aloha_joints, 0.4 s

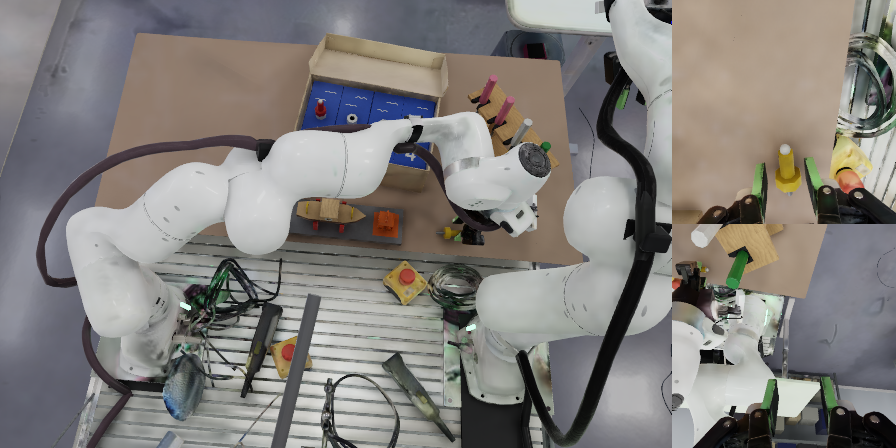R joints 4 -12 -12 -98 -14 60 -25, 345 -523 392, -47 -12 -87, 28 -96 -2, 41. L joints -61 54 -24 -56 23 98 6, 214 -297 36, 0 16 -99, -100 -7 -1, 34. Camera -248 -25 1162, 37 1 -93, 8 -100 1
[-1.061, 0.946, -0.419, -0.974, 0.395, 1.706, 0.098, 0.42, 0.063, -0.214, -0.205, -1.710, -0.237, 1.048, -0.445, 0.50]

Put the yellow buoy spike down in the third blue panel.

[-1.053, 0.948, -0.420, -1.004, 0.397, 1.736, 0.093, 0.41, 0.063, -0.214, -0.205, -1.710, -0.237, 1.048, -0.445, 0.49]
